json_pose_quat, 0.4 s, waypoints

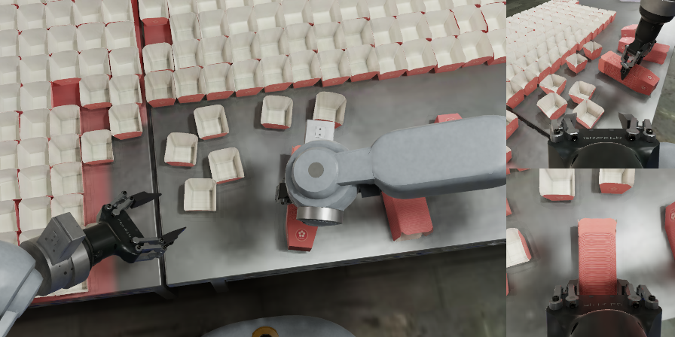R 337 -93 42, 14 -4 -99, -25 -97 0, 54. L 325 133 129, 37 -67 -65, -87 -49 1, 68. Camera 98 30 1031, 30 -4 -95, -14 -99 0
{"right": {"position": [0.337, -0.093, 0.042], "rotation": [0.010, 0.989, -0.124, 0.074], "gripper": 0.054}, "left": {"position": [0.325, 0.133, 0.129], "rotation": [0.214, 0.785, -0.455, 0.362], "gripper": 0.068}}

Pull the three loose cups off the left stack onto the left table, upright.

{"right": {"position": [0.337, -0.113, 0.044], "rotation": [-0.006, 0.993, 0.088, 0.077], "gripper": 0.044}, "left": {"position": [0.333, 0.074, 0.106], "rotation": [0.244, 0.733, -0.547, 0.323]}}
